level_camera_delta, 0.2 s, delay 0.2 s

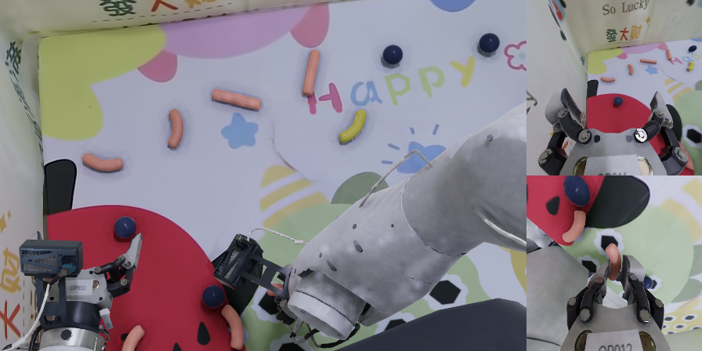R 38 979 140, -19 98 11, 50 0 87, 17. L -232 860 207, -1 26 96, 100 2 0, 126. Camera 1042, 0 95 32, 100 0 0

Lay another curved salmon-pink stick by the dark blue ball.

R483490505501494502486
